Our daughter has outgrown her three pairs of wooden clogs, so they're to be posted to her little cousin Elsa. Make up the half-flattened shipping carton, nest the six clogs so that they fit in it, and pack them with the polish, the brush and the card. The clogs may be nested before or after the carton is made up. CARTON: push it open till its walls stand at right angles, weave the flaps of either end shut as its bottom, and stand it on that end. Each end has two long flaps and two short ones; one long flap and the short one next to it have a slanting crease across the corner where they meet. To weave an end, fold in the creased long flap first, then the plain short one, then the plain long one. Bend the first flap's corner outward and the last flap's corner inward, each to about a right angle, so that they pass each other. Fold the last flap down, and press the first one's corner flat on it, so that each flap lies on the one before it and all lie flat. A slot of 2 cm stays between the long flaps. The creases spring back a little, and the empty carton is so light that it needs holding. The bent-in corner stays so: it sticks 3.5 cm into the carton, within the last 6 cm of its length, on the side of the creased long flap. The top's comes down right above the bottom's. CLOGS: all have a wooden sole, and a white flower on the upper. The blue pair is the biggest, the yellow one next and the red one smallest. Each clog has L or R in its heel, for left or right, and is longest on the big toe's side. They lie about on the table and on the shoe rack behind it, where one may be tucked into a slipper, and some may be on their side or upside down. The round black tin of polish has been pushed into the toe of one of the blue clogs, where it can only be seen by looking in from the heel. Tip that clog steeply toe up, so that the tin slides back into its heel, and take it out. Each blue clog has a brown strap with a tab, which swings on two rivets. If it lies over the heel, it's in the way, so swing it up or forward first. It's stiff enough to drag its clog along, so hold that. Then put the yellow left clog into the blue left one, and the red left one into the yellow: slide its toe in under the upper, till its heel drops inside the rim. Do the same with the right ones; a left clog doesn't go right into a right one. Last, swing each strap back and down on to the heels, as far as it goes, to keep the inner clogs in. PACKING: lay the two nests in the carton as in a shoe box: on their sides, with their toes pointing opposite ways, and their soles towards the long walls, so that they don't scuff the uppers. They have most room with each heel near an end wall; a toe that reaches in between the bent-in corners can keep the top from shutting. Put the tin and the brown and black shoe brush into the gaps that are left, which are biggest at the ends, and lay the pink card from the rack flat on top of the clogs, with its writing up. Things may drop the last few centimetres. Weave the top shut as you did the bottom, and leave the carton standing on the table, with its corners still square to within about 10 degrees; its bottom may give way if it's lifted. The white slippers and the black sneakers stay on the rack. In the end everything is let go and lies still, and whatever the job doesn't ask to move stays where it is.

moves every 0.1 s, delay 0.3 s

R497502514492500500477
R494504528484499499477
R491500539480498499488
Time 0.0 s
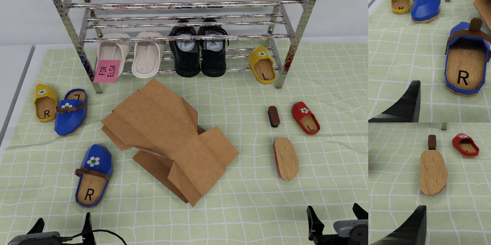C557 R587663299495538592600497506100 L432666292487541590599504513100

R490494545481499499500
R490496546481499499500
R490499546480499498500
R490501545478499498500
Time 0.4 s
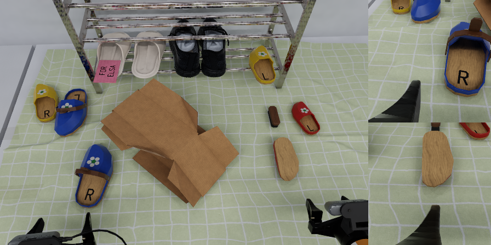C557 R586667306495557582600498508077 L432666292487541590599504513100

R491504543476498498500
R490506540475498498500
R490507539475498499500
R493505525483498499500
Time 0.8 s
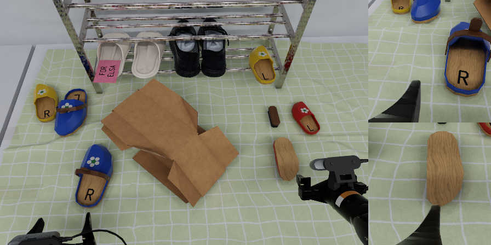C557 R582666321495575566600498509077 L432666292487541590599504513100

R494504522484498499500
R494505521484498499500
R494504523484499499500
R496503515489499499500
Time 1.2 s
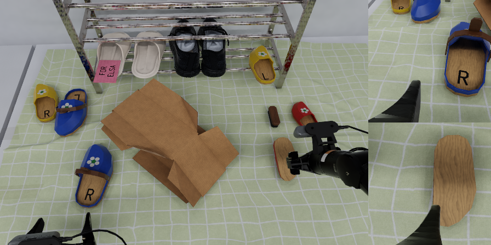C557 R579668332496589546599499511077 L432666292487541590599504513100

R497503512491499500500
R497502511491499500500
R496502512491499500500
R497502510492499500500
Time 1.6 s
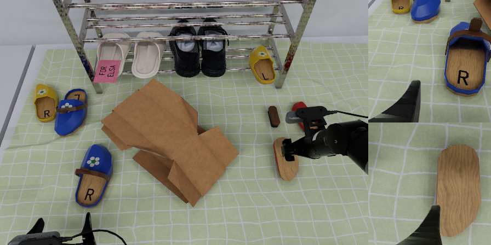C557 R578669339497595532599499512077 L432666292487541590599504513100

R498502509493499499500
R498502508494499500500
R498501508494499500500
R498501508494499500500
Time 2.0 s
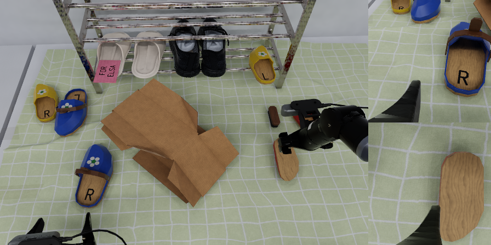C557 R576670343497597524599500513077 L432666292487541590599504513100

R499501505495500500500
R499501503497500500500
hold
hold
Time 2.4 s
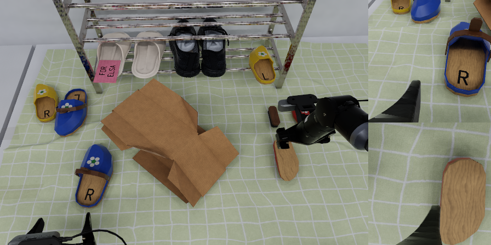C557 R576670345497598519599500514077 L432666292487541590599504513100

hold
hold
hold
hold
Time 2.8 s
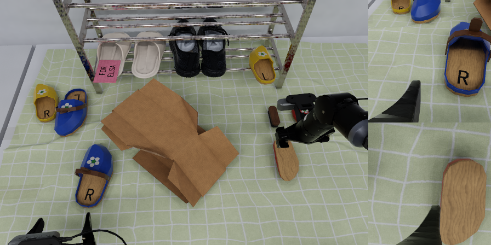C557 R576670345497598518599500514077 L432666292487541590599504513100

hold
hold
hold
R499513503502499501500
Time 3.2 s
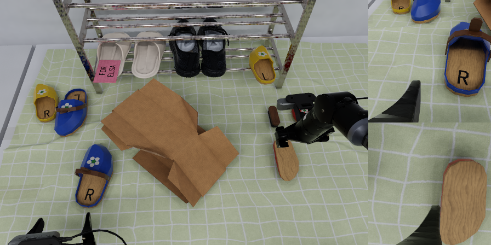C557 R576670346497599517599501514077 L432666292487541590599504513100

R497524505503498502500
R497525506504498502500
R498525506503499502500
R499521506503500501500
R500519505503500501500
R501517504503500501500
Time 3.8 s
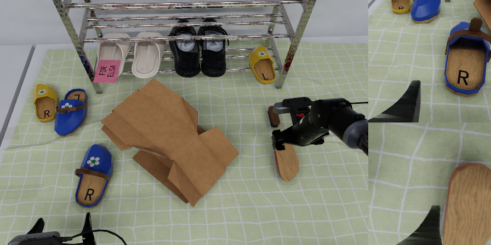C557 R574676347495598519599502516077 L432666292487541590599504513100

R501512503
R501511502
R502510502
R502511502
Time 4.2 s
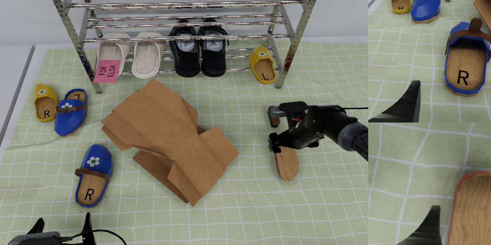C557 R574682348493598521599503516077 L432666292487541590599504513100

R502511502
R502511502
R502509501
R502506500
